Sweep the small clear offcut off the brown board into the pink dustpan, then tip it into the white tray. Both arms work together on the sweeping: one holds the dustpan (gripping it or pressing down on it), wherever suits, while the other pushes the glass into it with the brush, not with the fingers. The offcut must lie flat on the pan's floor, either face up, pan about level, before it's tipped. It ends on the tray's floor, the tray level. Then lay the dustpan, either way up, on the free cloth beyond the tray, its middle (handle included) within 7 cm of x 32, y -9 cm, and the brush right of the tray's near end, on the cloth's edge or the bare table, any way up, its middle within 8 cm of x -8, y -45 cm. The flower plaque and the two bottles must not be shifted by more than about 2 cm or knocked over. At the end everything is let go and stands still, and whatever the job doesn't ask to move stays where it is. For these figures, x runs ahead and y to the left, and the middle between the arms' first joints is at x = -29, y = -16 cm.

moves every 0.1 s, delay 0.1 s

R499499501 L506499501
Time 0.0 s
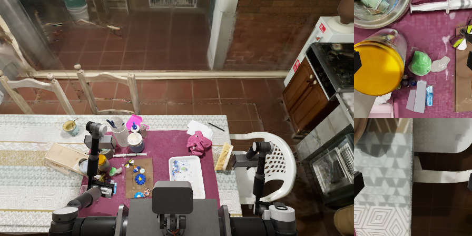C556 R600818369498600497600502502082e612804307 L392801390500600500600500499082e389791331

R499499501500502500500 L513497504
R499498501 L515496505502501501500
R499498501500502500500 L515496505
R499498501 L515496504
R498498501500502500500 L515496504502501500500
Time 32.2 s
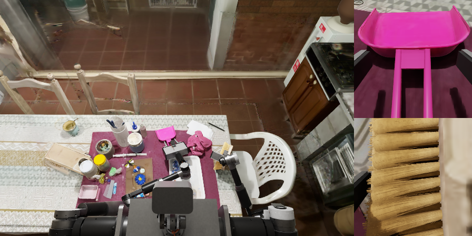C556 R580831395523587544589500455068e606809295 L488829424469551580594505534065e436795317

L498512503500500500492
L497513503
L498507502500500500481
L499501501500500500490
L500500500500500500481
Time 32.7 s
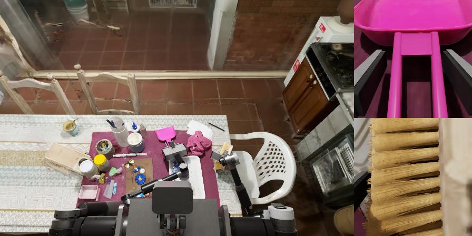C556 R580831395523587544589500455068e606809295 L487834425469551580594505534045e436795317

L500500500500500500481
L500500500500500500481
L500500500500500500490
L500500500500500500490
R499494501 L500496500500501500490
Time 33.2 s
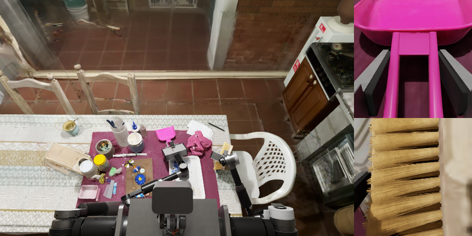C556 R580831395523587544589500455068e606809296 L487834425469551580594505534032e435795317

R498488502501499500490 L499492499
R497486502501498499490 L499490498500501500490
R497486502501498499490 L499490498500502500490
R497486503502498499490 L499491498
R497487502 L499491498500502500490
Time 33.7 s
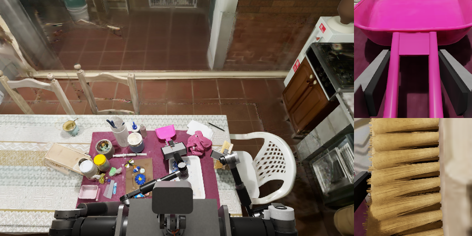C556 R579825395523586546590499457068e606808298 L486828425471551581595504532032e433796316

R497487502501498499490 L499491498
R497486503 L498491498
R498491502 L500494499500501500490
R496491502502497499490 L499496499500503500490
R495490501502495498490 L497496497500504500490
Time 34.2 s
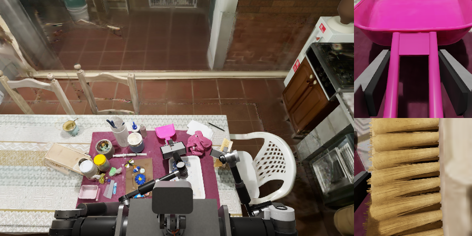C556 R578819396523585548591498460068e605807302 L486824424473551582596504529032e431798316

R495490501502496498490 L497497497500504500490
R495490501502497498490 L498497497500504501490
R496491500502497498490 L498497497
R496493501502497498490 L498497498500502500490
R496494501502497499490 L498497498500503500490
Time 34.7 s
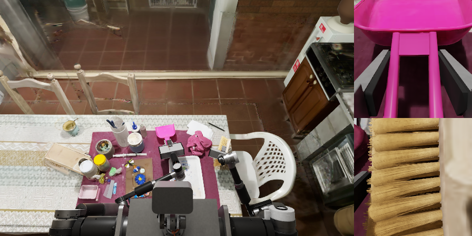C556 R575815396522582553594496465068e606807303 L484822423478551583597504523032e427800314

R497494501501497499490 L498498498
R498494500501498499490 L498499498500502500490e498504492
R498495500 L499499499e499504491
R497497500501498499490 L498500498499502500490
R496498500501497498490 L498499498
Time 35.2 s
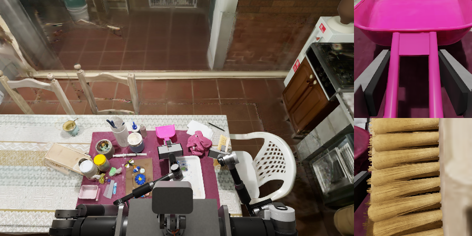C556 R573812396521581555595496469068e606806304 L484821422482551584598504518032e424801312

R497498500501497498490 L497499498500502500490
R497497501502497499490 L498500498500503500490
R497497500502498499490 L498500499
R498498499501498499490 L499500499500502500490e499503493
R498499500 L499500499e499503492
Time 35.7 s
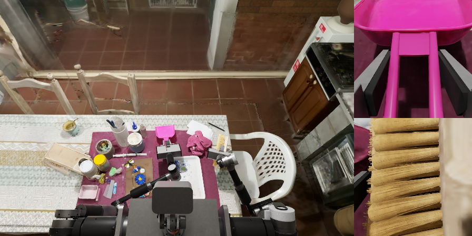C556 R572810397521578559596494473068e607806303 L484821421486551585599504514032e421803311

R498499500501498499490 L499501498500501500490
R498498500 L499500499
R498499500501499499490 L499499499500502501490
R498499500501498499490 L499499499
R498499500
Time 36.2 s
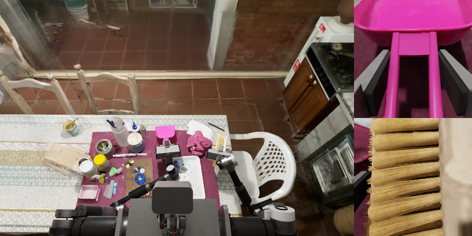C556 R571810397520577561597493476068e608806303 L482821420487551585599504513032e420804309

R498498500500499499490 L499500499500501500490
R498498500501498499490 Le499503492
R498498500 L499500499500502500490e500503492
R499499499501499499490 L499500498
R498499500501498499490 L498500498
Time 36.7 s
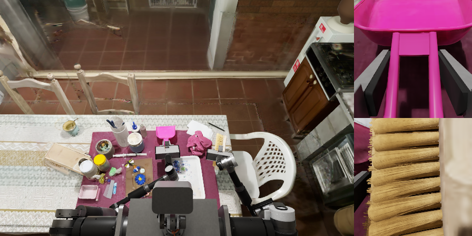C556 R570809397520576562597493478068e608806303 L483820420490551585599504510032e419805307

hold
hold
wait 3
R495497500502496497490 L497500498500505500490
R489495499505492495490 L495499495500509500490
R487494499505491495490 L493499493500508500490
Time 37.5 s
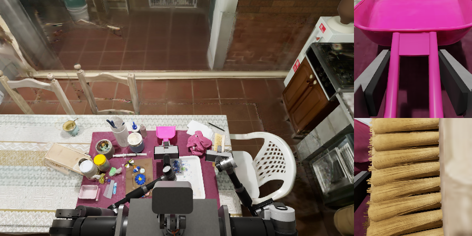C556 R567807397518572567598489485068e610806302 L481820419495551586600504503032e415806305

R493497499503494497490 L495500496500505500490
R493498499504494497490 L495500496500506500490e491505487
R489497498505491495490 L494500494500508500490e487506483
R487497498505490495490 L492502493500508500490
R487497498505490495490 L493501493500509501490
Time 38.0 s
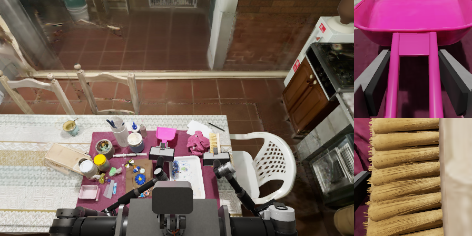C556 R561805396512565575598482500068e615806300 L479820416508551586599504489032e405808300

R488497498505490495490 L492500493500509500490e481504487
R488497498506491495490 L493501494500508500490e485504484
R488498498506491494490e508501491 L492504492499508500490
R487499497505490494490e508501490 L492501493500509500490
R487499497505491495490 L492500494500508501490
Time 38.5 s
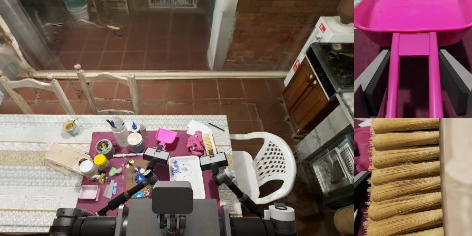C556 R554804395503555583595471516068e621806297 L476820412523551583596504471032e393809296

R488498498505491495490 L492501494500509500490e479499493
R487498497505490495490 L492501493500509500490e478499491
R488499497505490495490 L491501493500508500490
R488499497505490495490 L493501493500509500490
R488500496505491495490 L491501493500509501490
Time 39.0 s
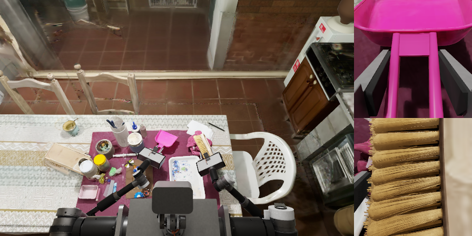C556 R546803393491547588586460530068e626806292 L472822407537552577589503455032e378807295

R488500496505491495490 L492501493500508501490
R487500497505491495490 L491501493500508500490e473491500
R488501497505491495490 L492500492501509500490e472490500
R487500496505490495490 L491501492500509501490
R488499497506490495490 L490502492500509501490
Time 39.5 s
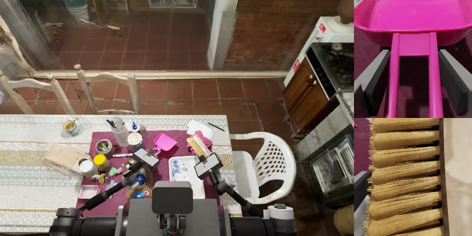C556 R539802392479538590576449540068e630805287 L468822403549553570580504441032e362801297

R488500498506491495490 L491500492501509500490
R488500497505491494490e508497498 L491502491500509501490
R487500497505490494490e508497497 L490501491500509501490
R487500497505490495490 L490500491500508500490e474481504
R488500497506491495490 L490501492500508501490e476481504
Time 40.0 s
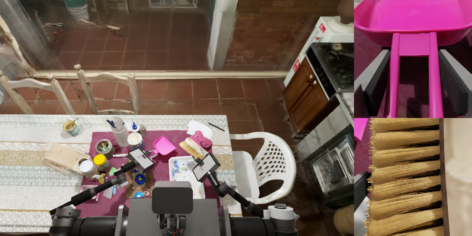C556 R531801390465531588562437547068e636803288 L464822398560552560569504428032e346790301

R488500497506491495490 L490501491500509501490
R488501496505490495490 L490501491500509500490
R487500497505490495490e507496503 L490501491500509501490
R494500499503495497490e500501496 L493501495500505501490
R494502498503496497490 L493501495500504501490e490489500
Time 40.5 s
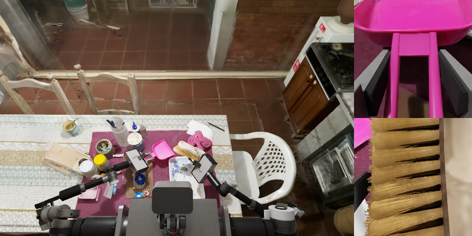C556 R525801388453527584548428550068e642799292 L460822393568553551557504418032e333777306

R488500497505492495490 L492501490500507500490e485482503
R487500497505490495490 L490501490500509500490
R493500499503495497490 L493501495500505501490
R494500499503495497490e501499501 L493501494500505501490e492487503
R489500497505492496490e504497504 L493501490500508500490e488478507
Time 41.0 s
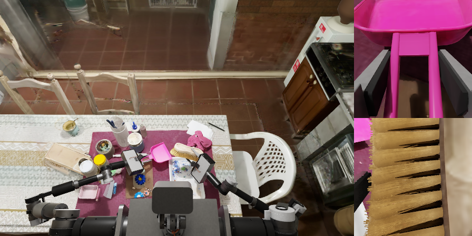C556 R519801386443524579535420549068e645797296 L457822388575552541546504411032e326767310

R489500498505492496490 L491501490500507500490
R492500498503494497490 L492501494500505500490
R492500498503494496490 L493501493500506501490
R489500497505492496490e501497506 L492500490500507501490e493482505
R488500498505492496490e500498504 L491499491500507500490
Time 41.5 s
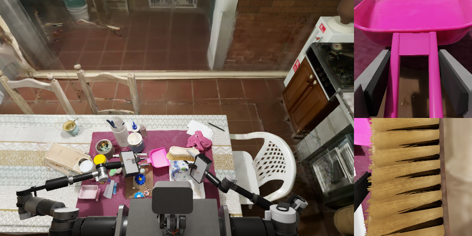C556 R513800384434521572522414546068e647794301 L454823382579553530533504406032e321756314

R492501498503494497490 L493500493500505500490
R492499498504494497490 L492499494501505500490
R489501498504493496490 L492500490500507500490
R488501498504492495490e500495512 L491500491499507500490
R490499498504493496490e499498506 L492500493500506500490e499517481
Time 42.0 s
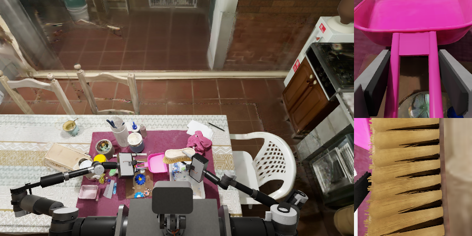C556 R507801383426522564509409541068e648790307 L450822377583552520520504402032e319751314

R491500498503494497490 L493499493500505500490e500520478
R490500498504493496490 L493501488500505500490
R490500498505493496490 L492500490500506500490
R490500498504493497490e498496509 L492500490500506500490
R494500499502496498490e496502500 L494500495500503500490e500507491
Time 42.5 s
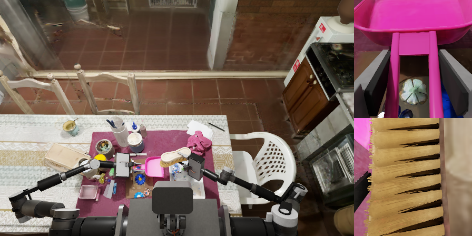C556 R502801381419523555498406535068e649786315 L446822372585552510509505401032e318755308

R495501499502497498490 L493501494500503500490e500506491
R491500498503495497490 L492500490500505499490
R491500498503494497490 L491501489500505500490
R491499498504494497490e497497508 L491501491500504500490
R491500499504495497490e495500505 L491501490500505500490
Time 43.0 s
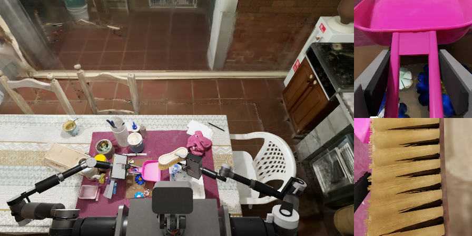C556 R498802380416524549489405529068e648783320 L441822367585552503501505400032e317755304

R494501498501497499490 L494501493500503501490
R494500499502496498490 L494500494500502500490
R493501498503495497490 L492500490499503500490
R492500498503495497490e496498507 L491501490499503500490
R491500498503495498490e494501504 L491501490500503500490
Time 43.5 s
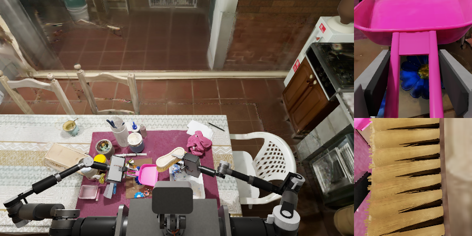C556 R494802379413526542483404523068e647780325 L438822362585552497494504400032e315753302

R492500498502496498490 L491501490500503500490e495490499
R492500499502496497490 L491501490500503500490e495489499
R491500498503495498490 L491501490
R491500497503495498490e493505500 L491500490
R491500498502495498490 L490500490500501500490
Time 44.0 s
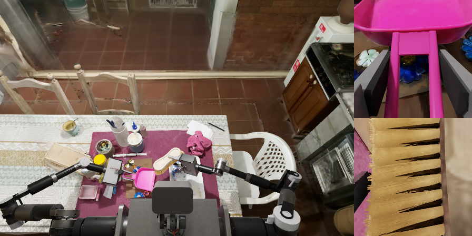C556 R490802377411528536477404516068e644780328 L432823357585552494491504401032e313749300

R491500498502495498490 L490501489
R491501498503495497490 L491501490
R491500498503495498490e491505501 L491501490
R491500498502496498490e491505501 L491501490
R491501497502496497490 L490501490500499500490
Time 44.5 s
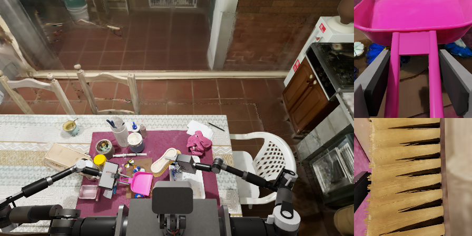C556 R485803376409530529471405510068e640782330 L428823351585552493490504401032e310744297

R490500497503495498490 L490501489500498500490
R490500498503495498490e489505502 L490501489500497500490e493481497
R490501497502495497490e488508499 L490501489e494480498
R490500498502495498490 L490501489499498500490
R489500498503495498490 L490501490499497500490
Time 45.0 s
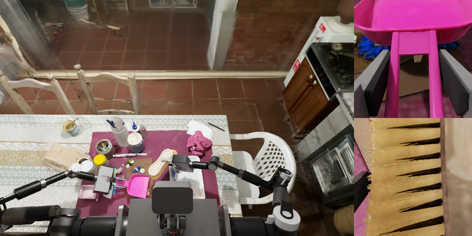C556 R480803374408533521466406501068e634783332 L423823345586552497494505400032e307735294

R489501497503495497490e485510497 L490502490499496500490
R489500497503495498490e483516492 L489501490500496500490
R488500497502496499490 L489501489500497500490
R489501497502495498490 L489502489499496500490
R489500497503495497490e483510496 L489502490499496500490
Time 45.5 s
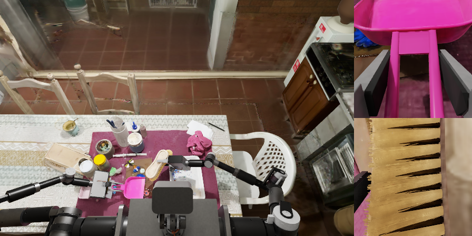C556 R475804373408536514462408492068e627786333 L417823341586551504502505400032e305726291

R489501498503496497490e479516490 L488501492499497501490
R488500497502496499490 L488501493500497501490
R487500497502495498490 L487502492500497501490
R488501497503495497490e479509496 L488502492499497501490
R488500497503495498490e476514490 L487502492499497502490
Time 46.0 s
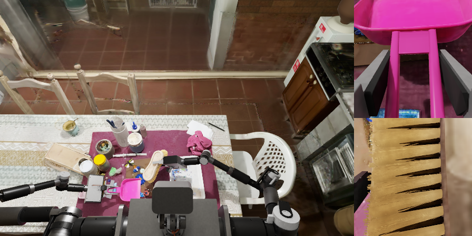C556 R469804372409541508458411483068e618789333 L412823337585551509507505400032e304716293

R487498498502496499490 L487501493499497502490
R487501497502495498490 L487502495499498502490
R487501497503495497490e478506498 L487502498500498502490
R486501497503495497490e475508495 L486500501501498502490
R484500496502495499490 L487498502500498502490
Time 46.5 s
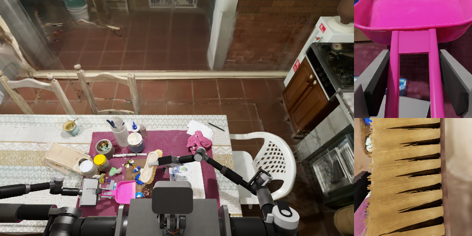C556 R462806369411545501456414474068e608792332 L404825333583555511511503401032e305708295

R486501497503495498490 L487499501500498502490
R487501497503496498490 L487500500501498502490
R493501499e487503497 L493500499
R493501499501498499490e487504495 L494500501
R490501499500498499490 L493500501501498501490
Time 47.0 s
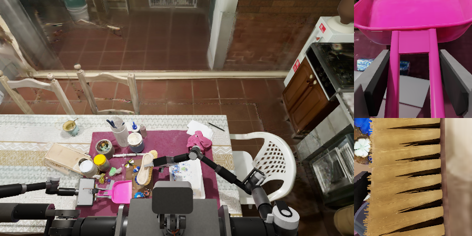C556 R457807369412548498455417468068e600792333 L399825334581558512512503401032e305705294

R490501498501498499490 L492501501
R491502499501498499490 L493501500500499500490
R492502499501498499490 L494501501500499501490
R493502499 L495500501
R494501499501499499490e490502497 L495500500
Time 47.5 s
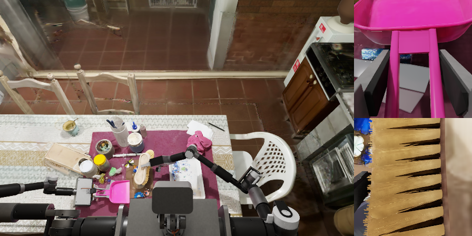C556 R452807369413549496455418465068e595791334 L396825334579560512513504401032e305703294

R495501499501498499490e490502498 L495500500501499501490
R494500499 L496500501
R495501499 L496500501
R496501499500499500490 L497501500
R496501499501498499490 L497501500500499500490
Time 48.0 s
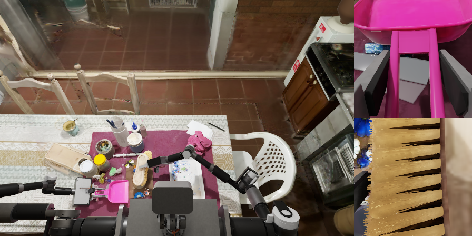C556 R450808368414550494455418463068e592791334 L394825334578561513513504401032e305701294

R496500500 L497500500
R497500500 L498500500
R497501499 L498500500500499501490
R497500499 L498500500
R497500500 L498500500
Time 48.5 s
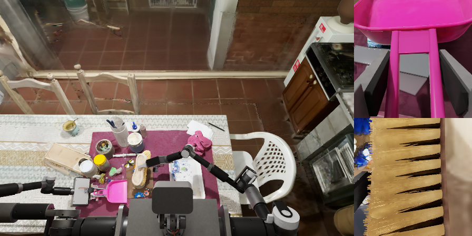C556 R448808368414551494455419462068e590790335 L392826335577562513514504401032e305701294

R497501500500499500490 L498500500
R498501499 L498500500
R498500499501499499490 L498500501
R497500500 L498500501
R497500500 L498500500
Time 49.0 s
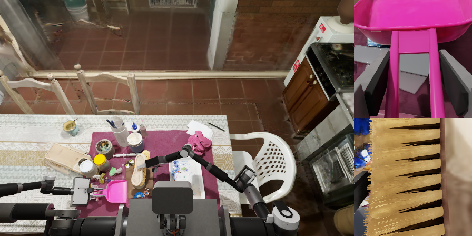C556 R447808368415552493455420461068e589790335 L392825335577562513513504401032e305700294

R498501499 L498501500500499501490
R498500499
R498500500 L499500500
hold
hold
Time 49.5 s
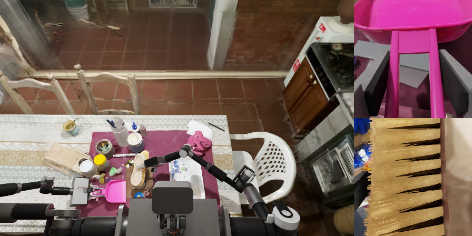C556 R446808368415552493455420461068e587790335 L390826335576563514514504401032e305700294

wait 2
R496505498500497500490 L501502501
R494509497500496500490 L502503501501501500490
R494510497500497500490 L501503501
R495508497500497500490 L501503501
R495507497500497500490 L501503501501500500490
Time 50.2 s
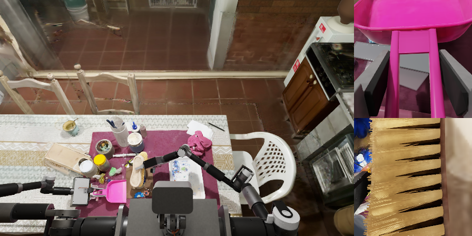C556 R444812367415551489457420458068e585789336 L391827335577563513513504401032e305701294

R495507497 L502503501
R496506497500498500490 L502503500501501500490
R496505497 L501502500
R499505501501498498490e504487515 L500501501
R499504499e503491510 L501502501
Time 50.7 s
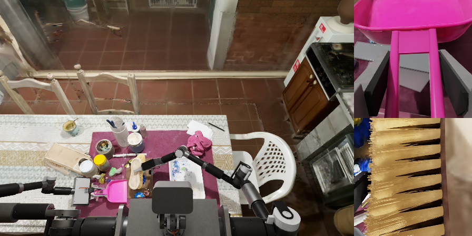C556 R441815365416551485459420457068e585786340 L392828336577563514513506401032e305703294

R499505499 L501503500
R499504498 L500502500
R499503498 L500502500
R498503498 L500502500
R498502499
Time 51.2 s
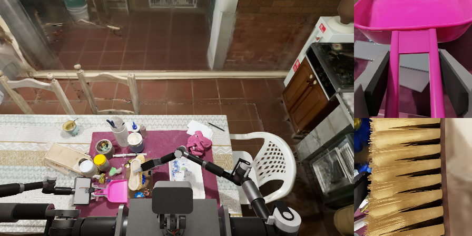C556 R440816364416551484459420457068e585783343 L392829336577563514513506401032e305704294

R499502498
R499502498e497507492 L500501500
R498501498e496508491
R498501498
R499501499
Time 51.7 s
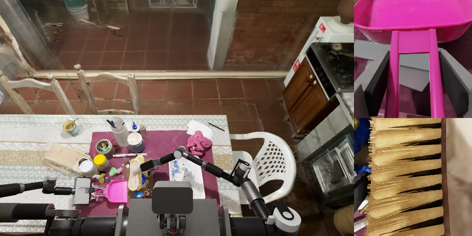C556 R439816363416551485459420457067e584784341 L392829336577563514513506401032e305704294

R499500499e497507492
R499500498500501500490e495511488
R498500498
R498501497
R499501498e494509489
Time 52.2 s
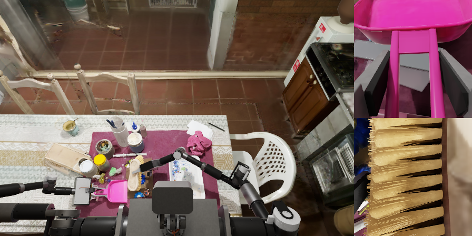C556 R439817363415551486458420457067e583787338 L392829336577563514513506401032e305704294

R499500498e493511486
R498499498
R498500498500501500490
R498500498e497506492
R499500498e496506491
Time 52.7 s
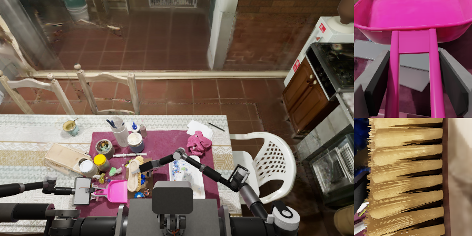C556 R438817363415552487458420458066e581789335 L392829336577563514513506401032e305704294

hold
hold
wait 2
R498501502 L500501500501500500490
R496500504
R500500499500507500490 L500501500
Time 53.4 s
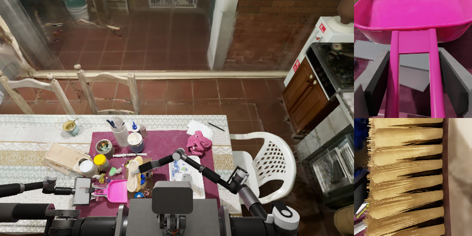C556 R437817362415552486458420458066e581791332 L392829336577562514512507401032e305704294

R504500494500514500490 L500501500501500500490
R506502491500516500490
R506501491500516500490
R504500490501515501490e498525458
R504500490501515501490e491527449
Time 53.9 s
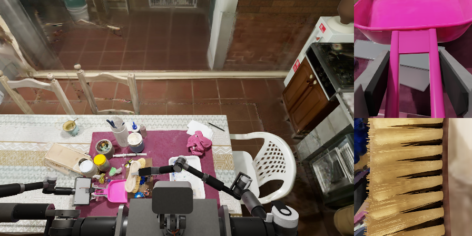C556 R439816360415551513447420471066e584798323 L392829336577563514512508401032e305704294

R503499489499516501490
R502501488499516500490
R494500490499509500490
R487500493
R490500497
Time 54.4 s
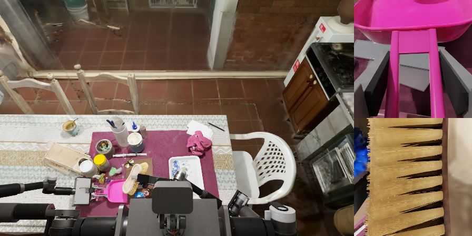C556 R438816356419551530443420483066e578806305 L392830336577563514512508401032e305704294

R492499498
R491498497
R490497497
R490498498
R490498498
